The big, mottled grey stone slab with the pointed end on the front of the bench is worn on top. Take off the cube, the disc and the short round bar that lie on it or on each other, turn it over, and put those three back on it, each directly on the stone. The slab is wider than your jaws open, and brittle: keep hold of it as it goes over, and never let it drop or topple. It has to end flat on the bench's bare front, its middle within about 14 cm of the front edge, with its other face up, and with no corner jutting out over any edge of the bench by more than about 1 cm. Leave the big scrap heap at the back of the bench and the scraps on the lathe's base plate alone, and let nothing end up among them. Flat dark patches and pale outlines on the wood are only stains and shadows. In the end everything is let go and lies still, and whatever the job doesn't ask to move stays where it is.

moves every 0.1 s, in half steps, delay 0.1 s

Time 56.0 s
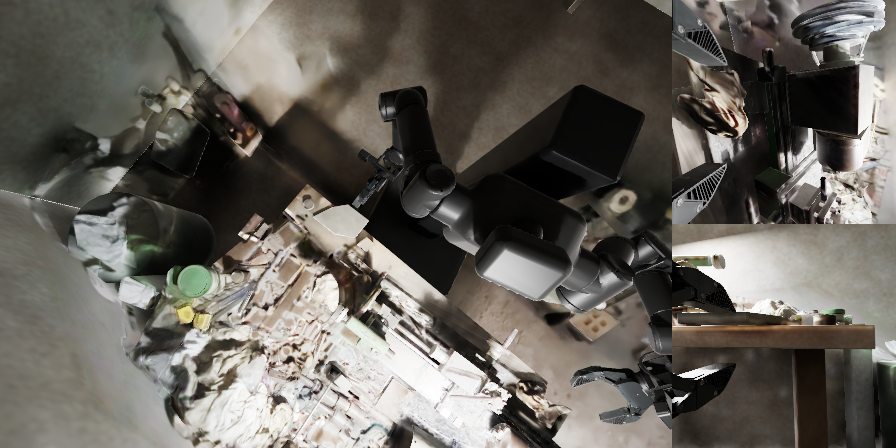C582 R517802305436501423504600498063e551716369 L669736159438560450437499578108e715730262

R479498475e502502500
R479498475e504502501
R474496476
R475498474
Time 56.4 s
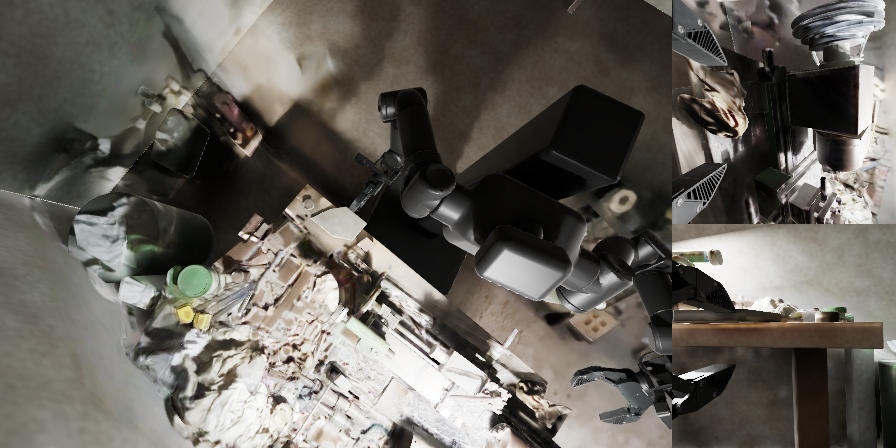C582 R514802302436501423504600498065e551716369 L669736159438560450437499578108e715730262

R475498472
R475498470
R480496478
R483496482
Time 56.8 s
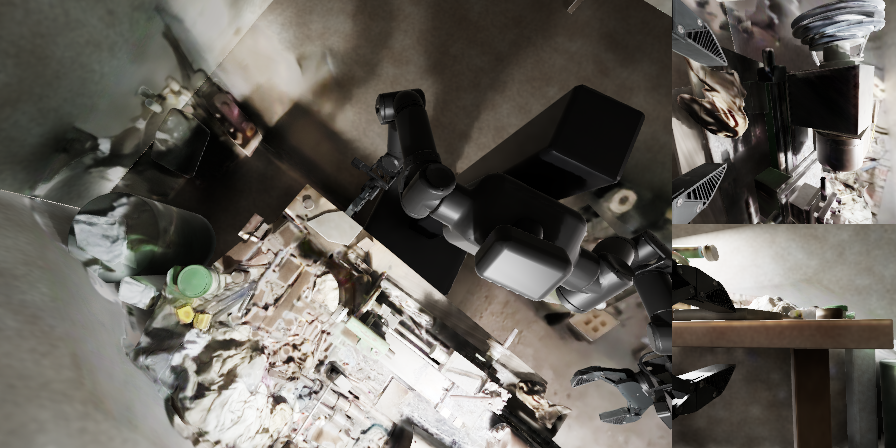C582 R511803297436501423504600498065e550717369 L669736159438560450437499578108e715730262

R496496499
R508496512
R508498512
R513502515
